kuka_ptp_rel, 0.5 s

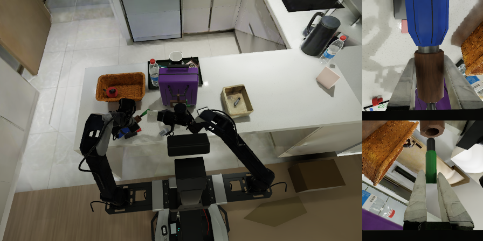R joints 47 145 -75 -65 19 -134, 392 161 164, 41 91 -9, -55 32 77, 14. L joints -15 110 -56 10 7 -133, 364 255 112, 41 0 -91, 79 50 36, 34. Camera -141 27 1065, 46 -3 -89, -10 -100 -2

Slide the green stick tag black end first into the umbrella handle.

R: PTP_REL {A1 0.75, A2 1.11, A3 -1.24, A4 0.08, A5 -0.77, A6 0.07}
R: GRIP(0.0)
L: GRIP(0.0)
